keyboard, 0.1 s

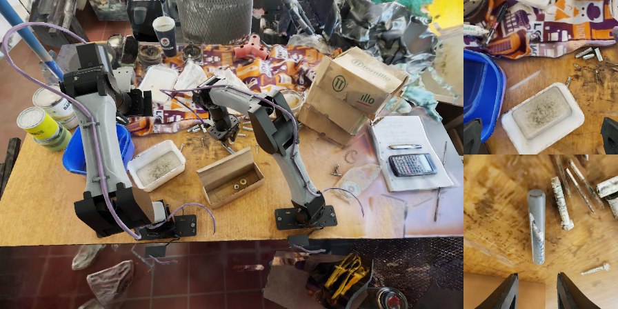R -12 808 463, 21 96 -19, 69 0 73, 28. L -280 581 440, -2 89 45, 100 -2 8, 90. Camera 874, 0 89 45, 100 0 0

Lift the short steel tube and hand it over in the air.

R> x1
